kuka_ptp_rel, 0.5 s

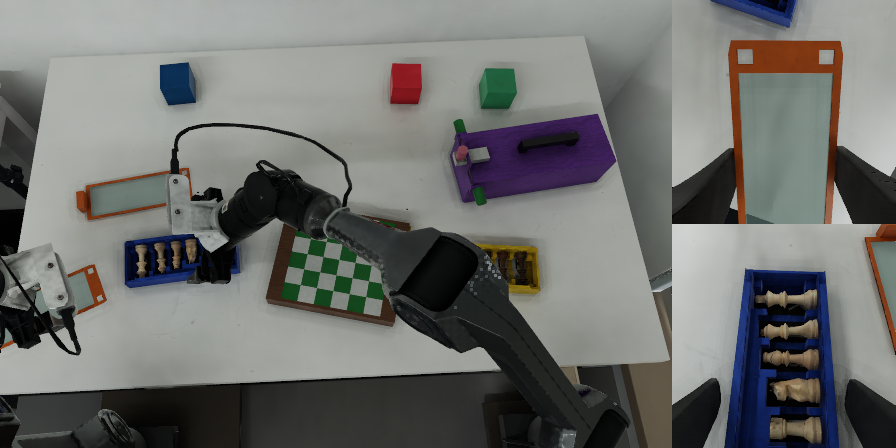R joints 50 139 -110 45 43 -75, 287 212 32, -6 64 -77, 99 11 1, 83. L joints 38 89 -44 -15 54 113, 205 408 63, 8 -15 -99, -92 -39 -2, 63. Camera 0 -1 853, 37 -1 -93, -3 -100 0

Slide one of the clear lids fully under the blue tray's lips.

R: PTP_REL {A1 0.01, A2 0.02, A3 -0.15, A4 0.05, A5 0.13, A6 0.01}
R: GRIP(27.6)
L: GRIP(22.9)
